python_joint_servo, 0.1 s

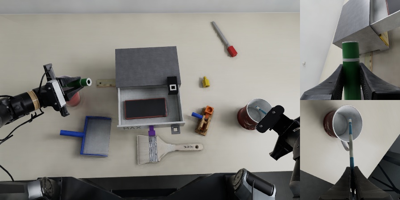R joints -32 45 -33 -6 54 -77, 152 -414 197, 39 -33 -86, 63 -58 51, 6. L joints 17 96 -33 90 -58 6, 326 206 165, 55 -72 -41, -74 -19 -65, 24. Camera -3 -2 848, 36 -3 -93, -3 -100 2
right.servo_j([-0.555, 0.780, -0.585, -0.107, 0.942, -1.345])
right.gripper.move(0.006)
left.servo_j([0.304, 1.676, -0.572, 1.566, -1.019, 0.105])
left.gripper.move(0.024)

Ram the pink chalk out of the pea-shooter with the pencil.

right.servo_j([-0.520, 0.714, -0.691, -0.040, 1.079, -1.408])
right.gripper.move(0.000)
left.gripper.move(0.012)
